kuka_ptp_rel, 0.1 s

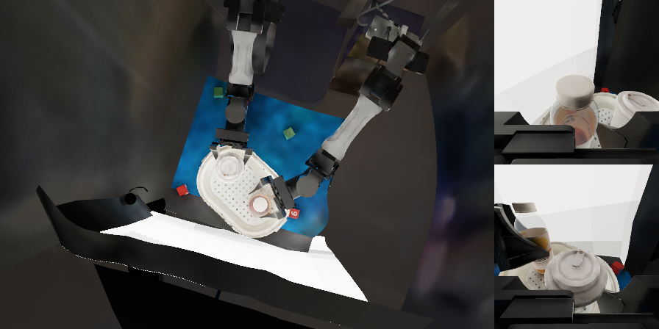R joints 12 118 60 43 1 0, 537 -138 59, 95 19 -25, 19 -98 0, 73. L joints -17 141 110 15 28 7, 619 -20 93, 67 -70 -25, -72 -70 2, 74. Camera 660 -36 1505, -10 -4 -99, -34 94 0

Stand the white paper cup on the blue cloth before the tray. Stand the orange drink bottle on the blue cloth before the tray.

R: PTP_REL {A1 0.14, A2 0.02, A3 0.07, A4 0.25, A5 0.44, A6 -0.05}
R: GRIP(43.5)
L: PTP_REL {A1 0.06, A2 -0.19, A3 0.07, A4 0.02, A5 -0.10, A6 0.07}
L: GRIP(41.7)
